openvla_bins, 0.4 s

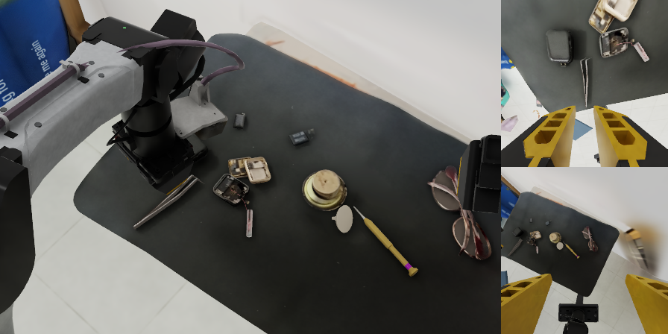R 263 16 573, 8 2 100, 99 11 -8, 94. L -120 7 831, -1 49 87, 67 65 -36, 23. Camera 819, 0 -48 -88

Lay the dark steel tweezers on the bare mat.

done
